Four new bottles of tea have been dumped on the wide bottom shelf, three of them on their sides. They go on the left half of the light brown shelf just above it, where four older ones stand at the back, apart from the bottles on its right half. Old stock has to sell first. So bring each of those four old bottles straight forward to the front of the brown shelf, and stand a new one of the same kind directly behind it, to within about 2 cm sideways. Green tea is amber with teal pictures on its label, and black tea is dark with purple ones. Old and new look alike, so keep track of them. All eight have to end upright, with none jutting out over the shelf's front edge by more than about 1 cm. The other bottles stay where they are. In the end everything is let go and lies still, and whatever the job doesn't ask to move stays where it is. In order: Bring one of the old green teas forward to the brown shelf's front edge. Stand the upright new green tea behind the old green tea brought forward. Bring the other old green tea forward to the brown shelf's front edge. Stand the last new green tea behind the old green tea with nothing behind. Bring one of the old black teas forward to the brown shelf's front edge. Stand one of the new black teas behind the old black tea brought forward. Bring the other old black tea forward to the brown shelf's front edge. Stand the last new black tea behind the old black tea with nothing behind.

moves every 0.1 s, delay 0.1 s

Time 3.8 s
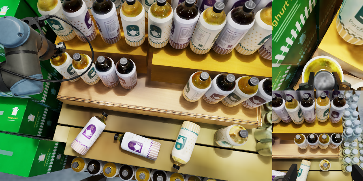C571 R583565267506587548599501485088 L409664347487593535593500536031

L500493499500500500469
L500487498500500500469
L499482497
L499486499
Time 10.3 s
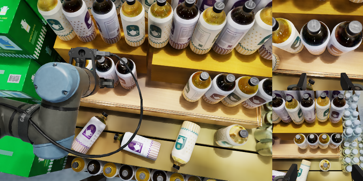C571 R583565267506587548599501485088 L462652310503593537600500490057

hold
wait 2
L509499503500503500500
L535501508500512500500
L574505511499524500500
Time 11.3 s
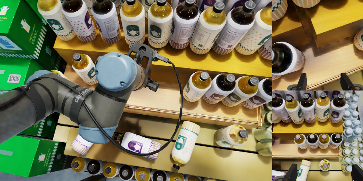C571 R583565267506587548599501485088 L514658311522593529579500439057

L612523462499534500500
L623529443500538499500
L609525448500533499500
L592527440500529500500
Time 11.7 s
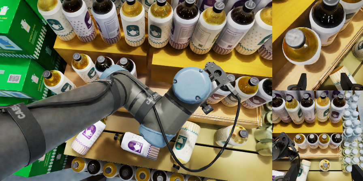C571 R583565267506587548599501485088 L557667293533593516543500410057

L587528432500529500500
L600533416501534499500
L558523443500521499500
L525511473500509499500
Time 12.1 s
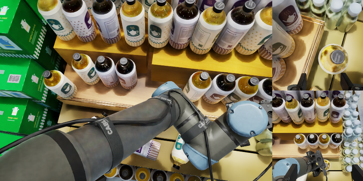C571 R583565267506587548599501485088 L585676269537593505512500401057

L506503493
hold
hold
hold
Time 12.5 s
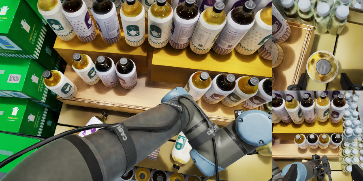C571 R583565267506587548599501485088 L586677268538593504510500400057

L502506500
L504511500
L507515500
L507515500
L505510501
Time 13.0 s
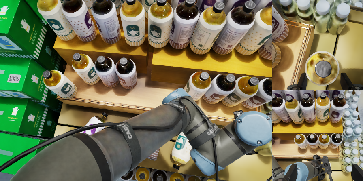C571 R583565267506587548599501485088 L588682267537593504510500400057

L504510501
L505510501
L506513501
L506511501
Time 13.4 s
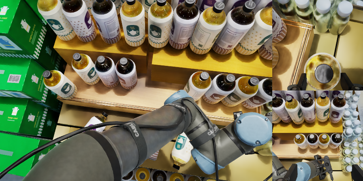C571 R583565267506587548599501485088 L589686268537593504510500400057

L505510501
L504507500
L503506500500500500488
L503505500500500500488
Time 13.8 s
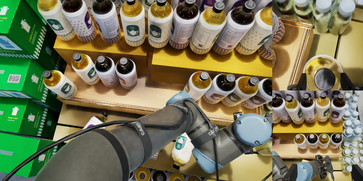C571 R583565267506587548599501485088 L591689268537593504510500400057

L503504501500500500460
L502503500500500500460
L501500500500500500460
L500499500500500500468
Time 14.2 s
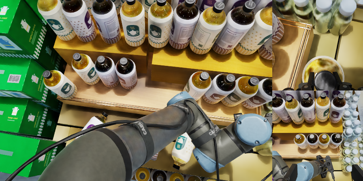C571 R583565267506587548599501485088 L591690268537593504510500400032

L500493500500500500468
L500487500500500500468
L501482500
L502480501
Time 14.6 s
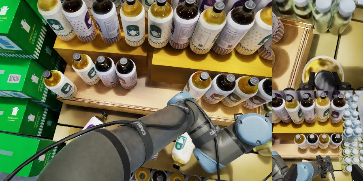C571 R583565267506587548599501485088 L591687268537593503510500400031

L502486501
L502491501
L502496501
L502496501
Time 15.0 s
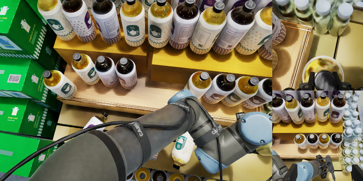C571 R583565267506587548599501485088 L591685268537593503510500400031

L502496501
L501497500
L501498500
hold
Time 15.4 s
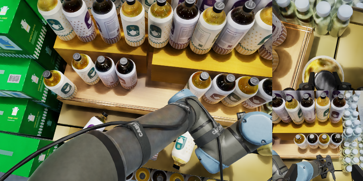C571 R583565267506587548599501485088 L591684268537593504510500400031

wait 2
L497493501500498500490
L491474503500495501490
L479446506500489501490
L466421507500484501490
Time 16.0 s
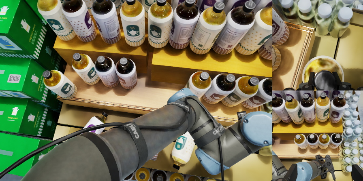C571 R583565267506587548599501485088 L589675269536593506515500401031

L452404505499480501490
L441396500499477501490
L430396494500476501490
L422402488501475500490
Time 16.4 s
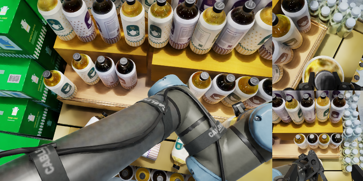C571 R583565267506587548599501485088 L569638269533593515542500409031

L419413483501476500490
L422427481500477499490
L431444480500481499490
L444461483500485499490
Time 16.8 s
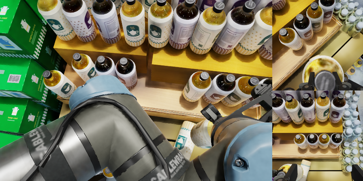C571 R583565267506587548599501485088 L541610263528593525566500425031

L464478489500491500490
L484491495500496500490
L496500499
L499502500
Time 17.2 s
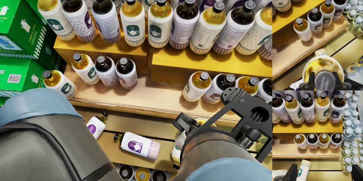C571 R583565267506587548599501485088 L532604260526593527572500430031

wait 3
L498501505500499501490
L491501519500496501490
L480501540500492501490
L466500561500489500490
L453500577500486500490
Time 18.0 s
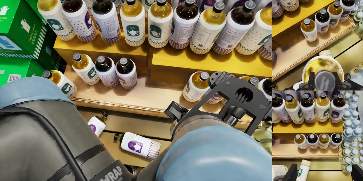C571 R583565267506587548599501485088 L525604272523593529577500437031

L439500587500483500490
L424500593500481500490
L410500595500480500490
L398500592500479500490
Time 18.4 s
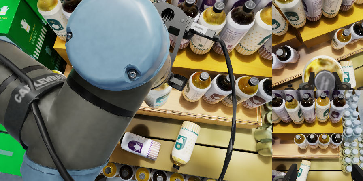C571 R583565267506587548599501485088 L500604305516593534590500456031

L387500584500478500490
L380500573500478500490
L377500561500478500490
L379500549500479500490
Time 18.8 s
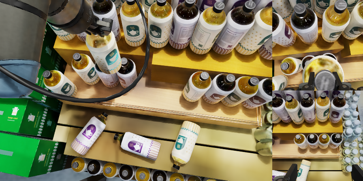C571 R583565267506587548599501485088 L457604334506593537598501483031

L386500536500481500490
L397500525500484500490
L414500516500487499490
L435500509500490499490
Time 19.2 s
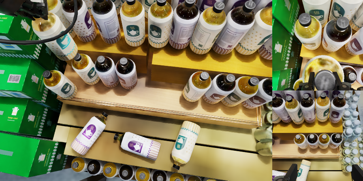C571 R583565267506587548599501485088 L418604345498593537600500505031

L461500505500494500490
L484500502
L496500501
hold
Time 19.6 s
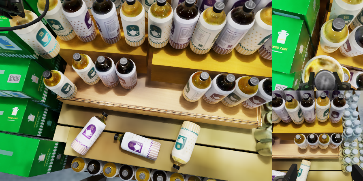C571 R583565267506587548599501485088 L409604346496593537600500510031

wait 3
L500506500
L500512499
L500517499
L500518499
L500517499
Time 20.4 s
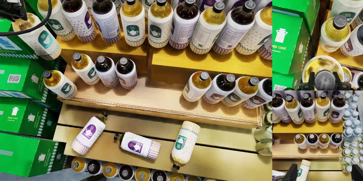C571 R583565267506587548599501485088 L409609346496593537600501510031

L500517499
L500511499
L500512499
L500513499
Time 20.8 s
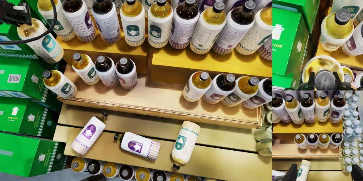C571 R583565267506587548599501485088 L409613346496593537600501510031

L500518499
L500517500
L500517500
L500517500
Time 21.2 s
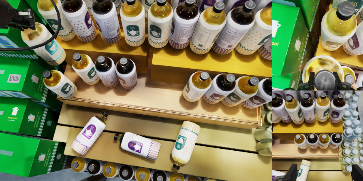C571 R583565267506587548599501485088 L409619346496593537600501510031

L501515499
L501515499
L500516499
L500518500
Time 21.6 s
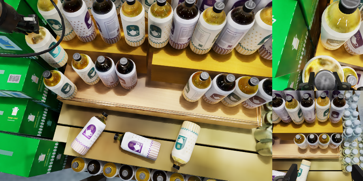C571 R583565267506587548599501485088 L409624346496593537600501510031

L500518500
L501517500
L501517499
L501515499
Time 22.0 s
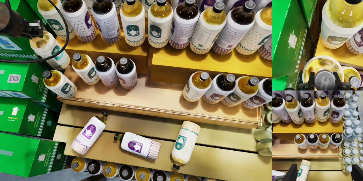C571 R583565267506587548599501485088 L409630346496593537600501510031

L500515499
L500516500
L500518499
L500518499
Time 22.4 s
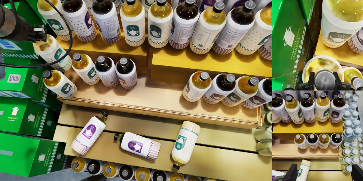C571 R583565267506587548599501485088 L409636346496593537600500510031

L500517499
L500517500
L500515499
L500515499
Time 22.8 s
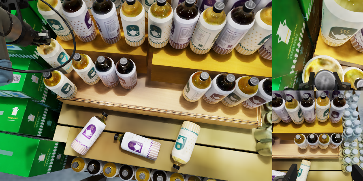C571 R583565267506587548599501485088 L409642346496593537600501510031

L500516499
L501517499
L501517499
L501517499
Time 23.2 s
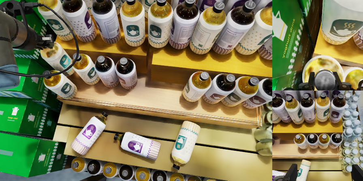C571 R583565267506587548599501485088 L409647346496593537600501510031

L500518499
L500515499
L500515499
L500516500
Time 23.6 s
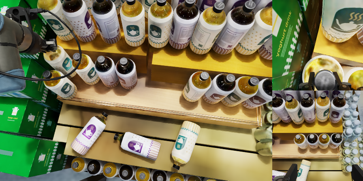C571 R583565267506587548599501485088 L409653346496593537600501510031

L501518499
L501517499
L501517499
L500517499
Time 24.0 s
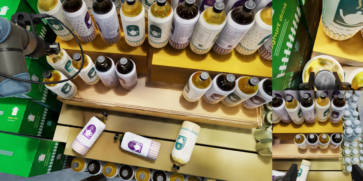C571 R583565267506587548599501485088 L409659346496593537600501510031

L500515499
L500511499
L500507499
L501505499
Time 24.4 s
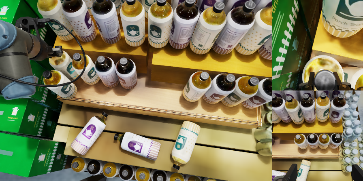C571 R583565267506587548599501485088 L409663346496593537600501510031

L501504499
L501501499500500499527
L500499498500500499527
L500493496500500499527
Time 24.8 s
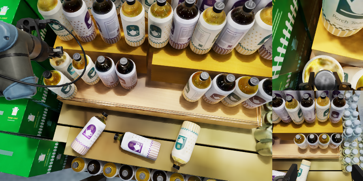C571 R583565267506587548599501485088 L409663346497593537600500510038

L501489493500500500520
L502486492500500500508
L502486492
L501486492
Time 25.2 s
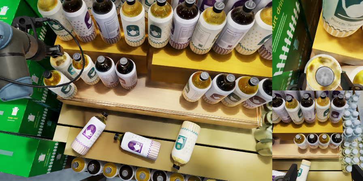C571 R583565267506587548599501485088 L409658344497592538600500510058

L501486491
L501487491
L501487492
L501492494
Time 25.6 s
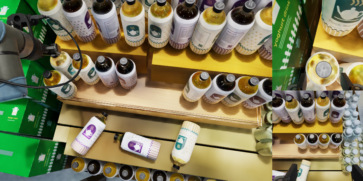C571 R583565267506587548599501485088 L409653342496592538600500510057

L500498496
L500502498
L500502498
L501502498
L501502498
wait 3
L505500500499503500500
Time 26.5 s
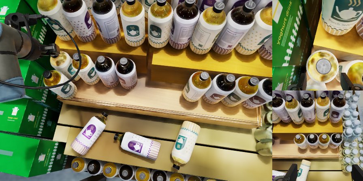C571 R583565267506587548599501485088 L409652341497593538600500510057

L518501499499512500500
L534501497499523500500
L546501494500531500500
L549500492500533500500
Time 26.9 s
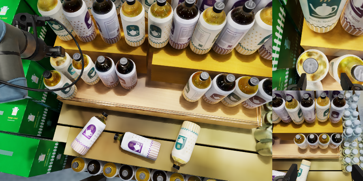C571 R583565267506587548599501485088 L419653340505593536599500486057

L544499492501529500500
L530499494501520500500
L513499497501509500500
L503499499
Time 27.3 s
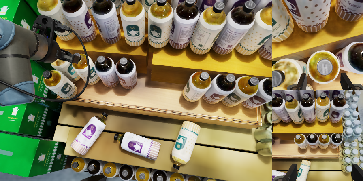C571 R583565267506587548599501485088 L431653338516593534591500459057

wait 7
L501505503
L502511505
L502515506
L502515506
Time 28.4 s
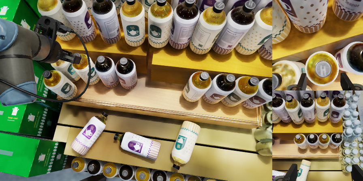C571 R583565267506587548599501485088 L432656339516593534591500459057

L502514506
L503513505
L502511504
L502510504
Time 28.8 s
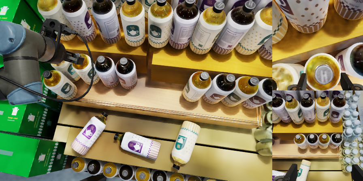C571 R583565267506587548599501485088 L432660340516593534591500459057

L501509504
L502507504
L501506503500500500488
L501505503500500500488
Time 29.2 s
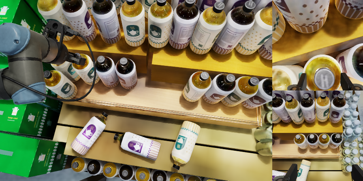C571 R583565267506587548599501485088 L433663341516593534591500459057

L500505502500500500460
L501504502500500500460
L501501501500500500460
L500500501500500500469
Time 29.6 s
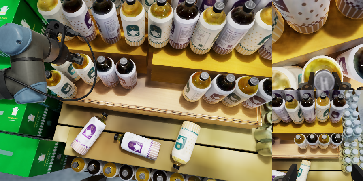C571 R583565267506587548599501485088 L433664342516593534591500459031

L500494499500500500469
L500488498500500500469
L500483497
L499487499
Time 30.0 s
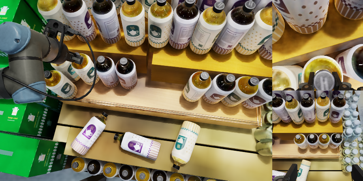C571 R583565267506587548599501485088 L433661341516593534591499459031

L499493500
L499498501
L500498502
L500498502
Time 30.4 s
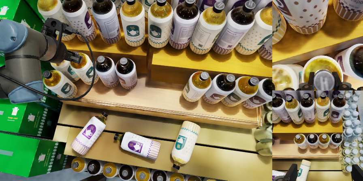C571 R583565267506587548599501485088 L433660341516593534591500459031

L500498502
L500498501
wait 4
L499501494
L498502488
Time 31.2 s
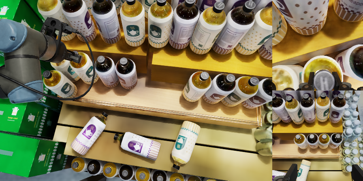C571 R583565267506587548599501485088 L433659341516593534591500459031

L498502483
L498502484
L498502484
L498502486
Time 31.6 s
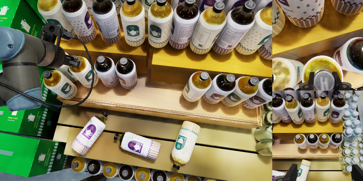C571 R583565267506587548599501485088 L432660335516593534591500459031

L498501486
L498501485
L497502483
L497502483
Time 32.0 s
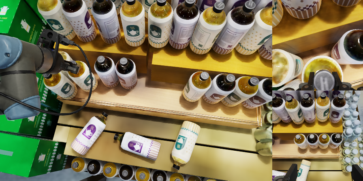C571 R583565267506587548599501485088 L431660330516593534591500459031

L497502483
L498502487
L499504487
L498505486
